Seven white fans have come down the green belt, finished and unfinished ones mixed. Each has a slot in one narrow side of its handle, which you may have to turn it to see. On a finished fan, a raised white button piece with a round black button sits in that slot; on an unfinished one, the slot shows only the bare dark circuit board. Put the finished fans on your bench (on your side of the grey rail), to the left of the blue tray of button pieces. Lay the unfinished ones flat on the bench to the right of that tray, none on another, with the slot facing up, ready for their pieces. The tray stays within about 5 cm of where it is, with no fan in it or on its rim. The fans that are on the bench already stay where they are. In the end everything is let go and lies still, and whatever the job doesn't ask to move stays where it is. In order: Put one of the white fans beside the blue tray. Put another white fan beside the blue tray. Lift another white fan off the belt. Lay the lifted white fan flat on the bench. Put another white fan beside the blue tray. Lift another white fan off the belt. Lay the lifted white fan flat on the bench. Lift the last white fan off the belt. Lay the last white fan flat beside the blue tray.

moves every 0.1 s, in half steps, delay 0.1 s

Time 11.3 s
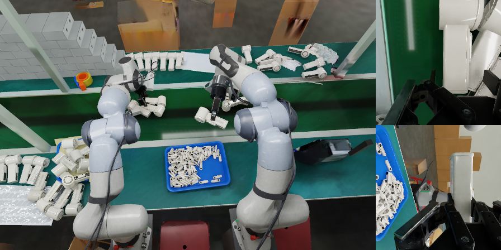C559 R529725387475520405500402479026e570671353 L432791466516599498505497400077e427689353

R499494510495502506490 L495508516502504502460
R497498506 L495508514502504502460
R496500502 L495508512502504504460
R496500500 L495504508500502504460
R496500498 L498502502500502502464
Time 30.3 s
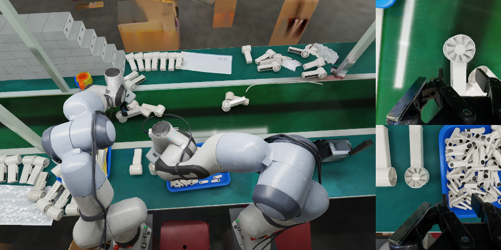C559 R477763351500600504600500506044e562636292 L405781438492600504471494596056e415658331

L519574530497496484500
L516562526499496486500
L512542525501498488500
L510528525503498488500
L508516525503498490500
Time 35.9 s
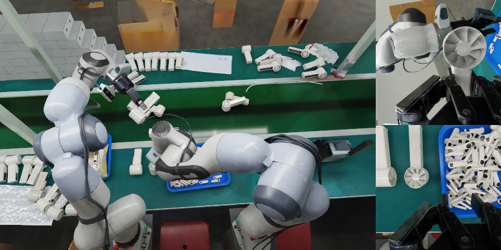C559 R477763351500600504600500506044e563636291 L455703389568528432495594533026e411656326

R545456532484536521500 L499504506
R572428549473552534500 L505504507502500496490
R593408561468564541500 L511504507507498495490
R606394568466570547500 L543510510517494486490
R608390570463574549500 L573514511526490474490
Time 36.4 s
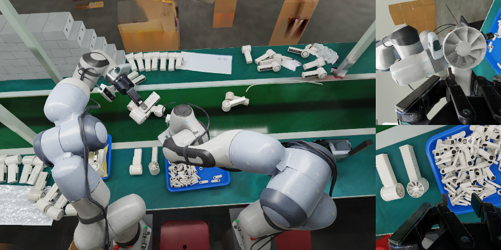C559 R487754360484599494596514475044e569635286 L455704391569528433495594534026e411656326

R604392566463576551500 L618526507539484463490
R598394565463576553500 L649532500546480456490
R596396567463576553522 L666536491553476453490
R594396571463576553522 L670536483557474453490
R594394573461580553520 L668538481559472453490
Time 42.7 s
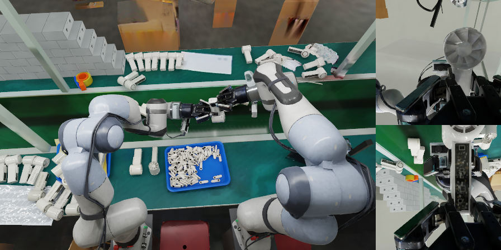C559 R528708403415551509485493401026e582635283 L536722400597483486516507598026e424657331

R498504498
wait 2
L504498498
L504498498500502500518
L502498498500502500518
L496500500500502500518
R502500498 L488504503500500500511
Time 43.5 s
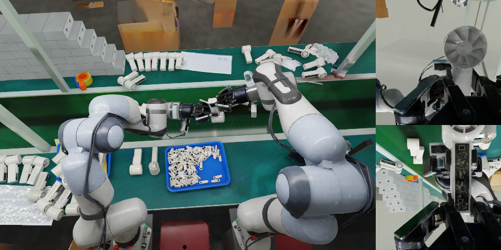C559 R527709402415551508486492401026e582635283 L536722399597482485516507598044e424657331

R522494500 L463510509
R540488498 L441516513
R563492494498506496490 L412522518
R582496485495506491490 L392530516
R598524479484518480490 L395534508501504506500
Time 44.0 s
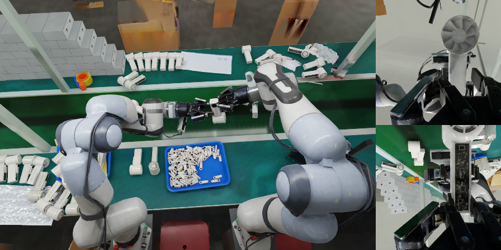C559 R532711403415553509484491402026e583635283 L528722403597480487514507599044e422657331

R609548474473530469490 L407534502499506506500
R619576469462544458490 L440528495499506506500
R626598465454552450490 L467524491499506506500
R630610462451558445490 L485522489499506506500
R632616462449560443490 L493522487499506506500
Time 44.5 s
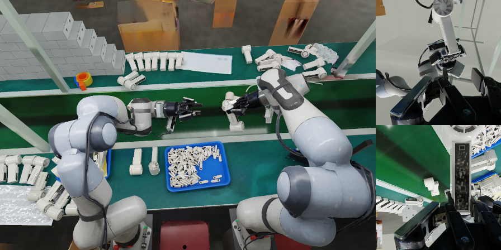C559 R551724401431572512459475412026e583635282 L517723405597480488514507599044e418657331

R634618464449560441490 L493522487499506506500
R636620466449560441490 L493522487499506506500
R637624472447560441490 L493520491500504504500
R639628477445558443490 L492514495
R638632480445558443490 L494510499
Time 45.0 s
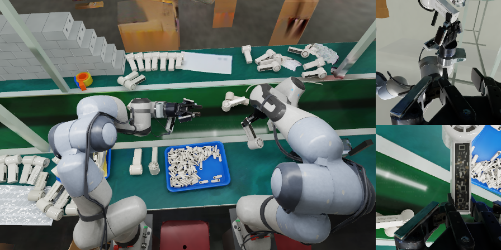C559 R575747394466594503420473446026e580635286 L516725403597482485516507598044e418657331

R640632485445558445490 L498506502
R629632494448554449490
R619632499454548454490
R592630504463536464490
R570628504472524473490
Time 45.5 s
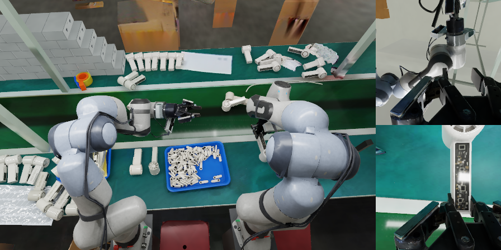C559 R599774388497597475401493488026e582639310 L516726403597483485516508598044e418658331

R546614506483512484490
R530600503491506491490
R522574502496502496490 L500498504
R520554498 L500498504
R520530498
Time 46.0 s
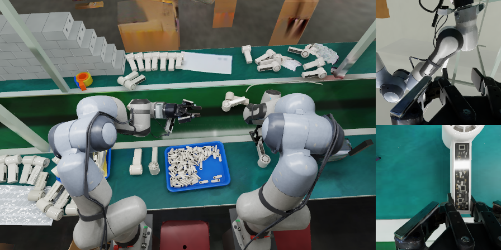C559 R602794389500595468400498495026e585646327 L516726403597483485516508598044e417658331

R520514498
R520502500
R518496500
R518494500
R518496500
R518496498
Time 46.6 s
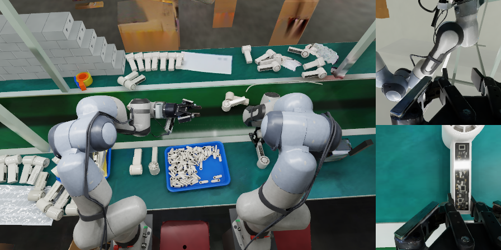C559 R603797389500595468400498495026e585648330 L516726403597482485516507598044e417658331

R514496497
R508496497
hold
R496498500
R494498499
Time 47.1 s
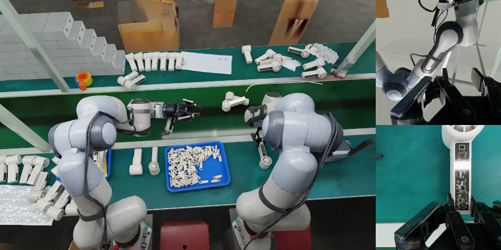C559 R606797389501595468400500495026e586648329 L516726403597482485516507598044e417658331

R496498500
hold
hold
hold
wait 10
R498498500500500500518 L496504502500502504500
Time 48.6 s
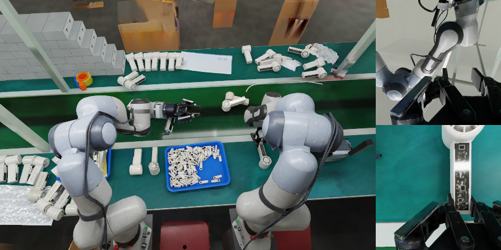C559 R605797389501595468400499495026e586648329 L516726403597482485516507598044e417658331

R498496500500500500518 L491506505501502508500
R500490500500500500518 L470524523508502525500
R500482502500500500511 L448538541512504541500
R500464504 L416556565518504564500
R500446504 L394564583523506580500
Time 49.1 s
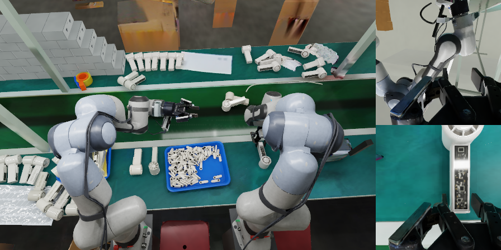C559 R605795389501595468400499495044e586647328 L512731406598495483517503598044e417658331

R496422520504506498500 L383568592526506591500
R491404533506512497500 L383566592527506597500
R479404572512534495500 L389566592529506597500
R466414607519552492500 L393566591529504597500
R451446644525570492500 L391568591529504595534
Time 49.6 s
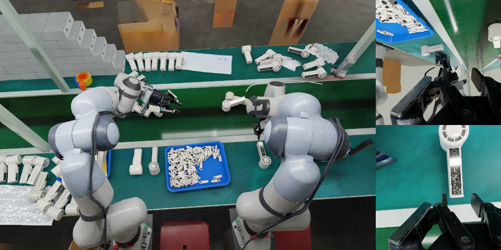C559 R605779395502596471400503504044e584643322 L488749423583552483523496597044e420657331

R439476667527582492500 L389568590529504595534
R433500681529590493522 L385568590529504595533
R434516693529594493522 L383568592530504593520
R439526701531594493520 L387568592528504591508
R443530704531594493507 L389570592528502587500
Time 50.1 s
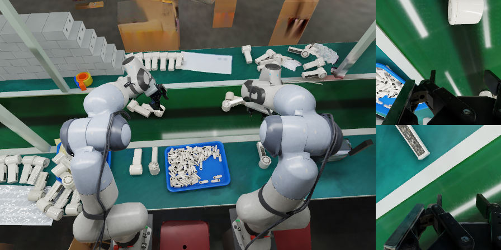C559 R595768426502600491421507560066e581647327 L463765441529596498534492594078e430658333

R450528700531592493500 L406564582523500574500
R452526696529590493500 L421554573520500562500
R458524671525576492500 L447534553514498541500
R464524649521564494500 L462514539510496527500
R478528608514542495500 L476498524507494515500
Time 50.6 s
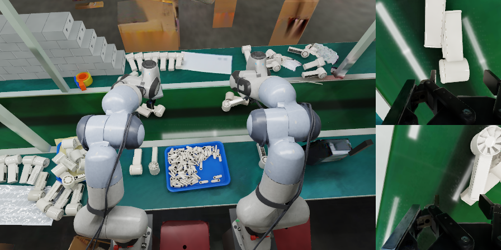C559 R587768453507600505460498592066e577655340 L450777451494599509540494592078e437663338

R487528575510526497500 L483486514505494511500
R496528544504514498500 L487482511503492506500
R500524526502506500500 L491482507503492506500
R499522516 L493482505501492506500
R495522514 L493484505501492506500
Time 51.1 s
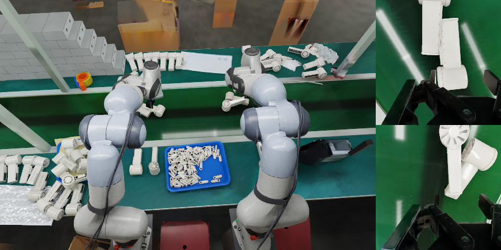C559 R586768463510599509475494597066e574662346 L448778454490599511540494591078e439665339

R493522511 L496486504502494504500
R491524511 L496490500
R491522509 L496494496
R493518509 L495496493
R495510508 L497496494
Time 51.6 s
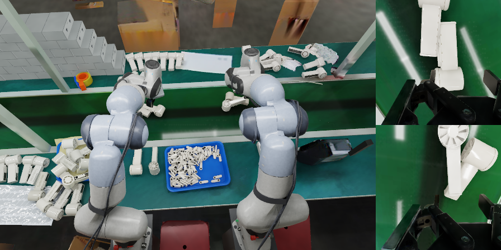C559 R585771464510599509475494597066e573663347 L448776455488599512538494592078e440665339

R499502506 L499496494
R502498502 L501496494
R502496500 L500496496
R502496498 L500496496
L500498496
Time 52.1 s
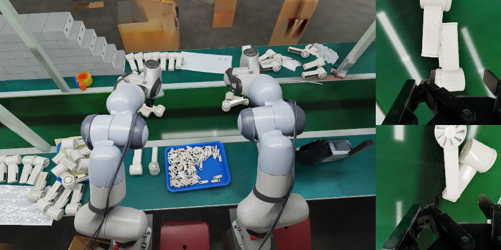C559 R585771465510599509475494597066e572664348 L447776454488599511537494593078e440665339

L500498496
L500500496
R498498496 L500500496
R498498496 L500502496
R498498496 L500502496
R498498496 L500502496
R498498496 L500502496
R498498496
R498500496
R499500494
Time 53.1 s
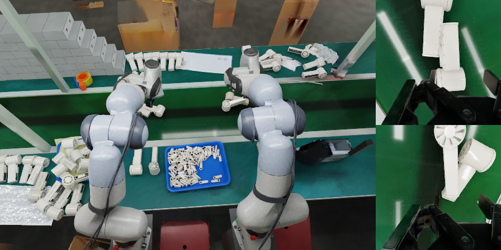C559 R585771465510599509475493597066e572664348 L447776454488599511537495593078e440664339

R498500496
hold
hold
hold
hold
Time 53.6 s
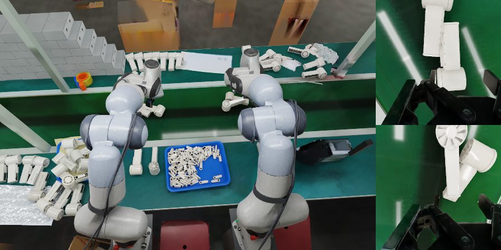C559 R585771465510599509475494597066e572664348 L447776454488599511537494593078e440664339

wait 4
R506508505506496501500 L512502497500500500510
R509514509512492501500 L523504490500498500510
R511534509512490503500 L546514484498496500509
R514548505512490503500 L562524478498492500500
R512560503504492502500 L552540485496492502500
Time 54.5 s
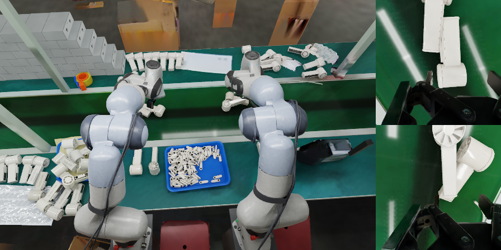C559 R586774467508598516471487595066e573664348 L452777452489599510537495593087e441664339

R509566507 L535554493496492502500
R505572509496496500500 L512568503494492503500
R503576512494498497500 L495578510494492503500
R503568512 L491580511494494503500
R503556514 L489576515496494504500
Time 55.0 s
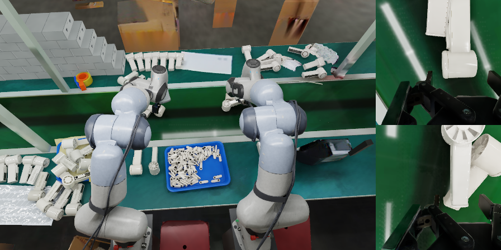C559 R588784465508599514469489594066e574666350 L456785448489599505536499593087e442666340

R502536518 L490556519498494504500
R500520518 L492538521500494504500
R500510518 L496522524502496504500
R500506518 L496514524504496502500
R501506516 L496510524504496502500
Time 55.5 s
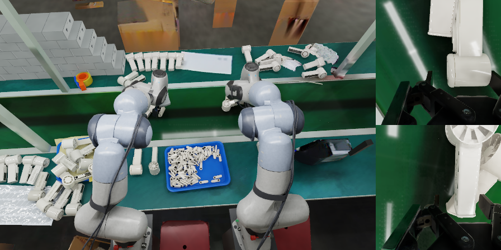C559 R588789464508599514469489594066e574669352 L455792447489599503535501594087e442670343

R501506516 L496512522502496504500
R501508514498500500460 L496512520502496504500
R501508510498500500460 L496512520502496504500
R501506506498500500460 L496512518502496504460
R502502500498500498460 L499510514502498504460
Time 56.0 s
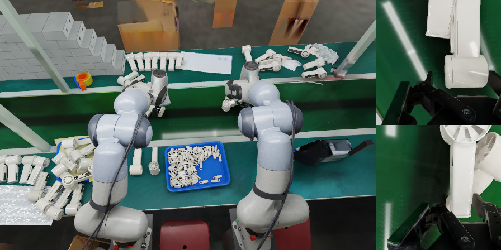C559 R587790467508599514469489594041e574670353 L455792448489599504534500594087e443671343

R502498498498500500467 L499506510500498504460
R502496496498500500474 L502502504500500502460
R502496496500500500474 L502498500500500502460
R502496496500500498474 L500498496498500502460
R502492498 L499498494498500500460
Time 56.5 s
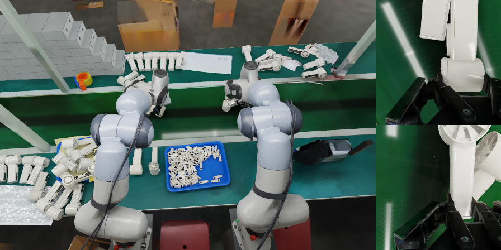C559 R587790467508599513469490595026e574671353 L455794450487599504534500594058e443673344

R502490498 L499496494
R502468498 L496482500
R500446498 L495468506
R499408494 L494432518
R495374489498498500490 L491400531
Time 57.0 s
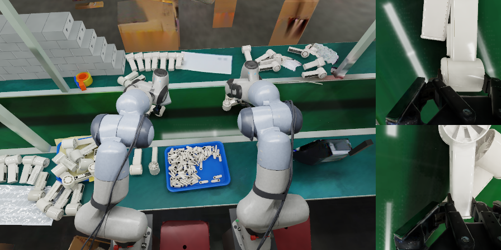C559 R588788467508599513469490595026e574670353 L455793450487599503533501594058e443673344

R483360466488498505490 L491378537
R473358443479498510490 L489366537
R449382401460500522490 L492390525
R429406371445500531490 L495420514500504496490
R413428348430498540490 L498456502499504494490
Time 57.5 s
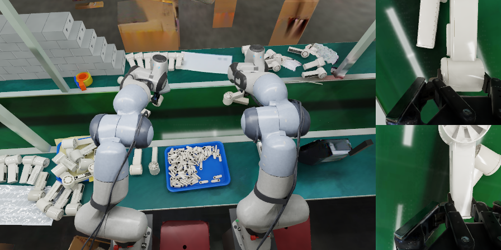C559 R584766459502600499469502595026e575662347 L453775458485599504531501595058e443672344

R408438341424498543490 L501478494499504494490
R410442339422500545490 L501486492499506494490
R414446344422500545490 L503488492499506494490
R415450348420502545490 L503488492499506494490
R415452348420502543490 L503488492499504494490
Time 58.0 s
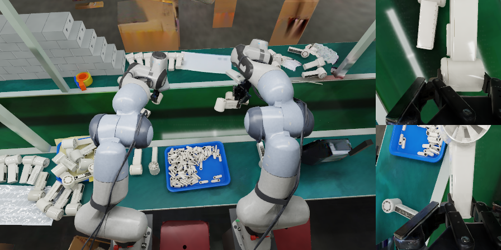C559 R566752425475583450462539584026e578662347 L453772458484599504532501595058e443671343

R415452348418502543490 L503488492499504494490
R416450346416502541490 L505488492499502494490
R423452356422502535490 L507488493
R430456365427502529490 L507492491
R448468393444502519490 L505498490
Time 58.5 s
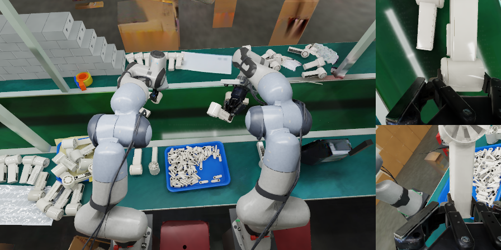C559 R550741397457537417444561556026e580668351 L452771459486599504534501594058e442671343

R461474416459504510490 L503502492
R479482448474504502490 L501504494
R489484467484504497490 L500504498
R496486480491504493490
R497488484493504493490
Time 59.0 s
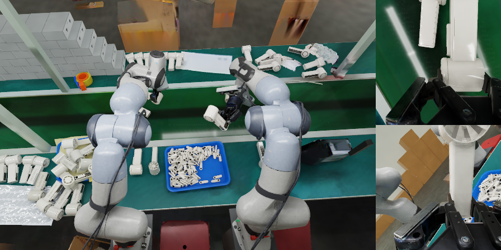C559 R544739386455515412437564543026e580669352 L453771457487599503533501594058e442670342

R497488486493504491490
R497490486493504491490
R497490486495504493490
R499494488496502496490
R499498492
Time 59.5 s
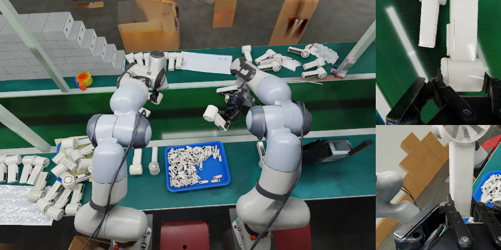C559 R544737385455514412439567542026e581668351 L453771457487599503533501594058e442670342

hold
R498504502
R498506504
R500506504
R500504504
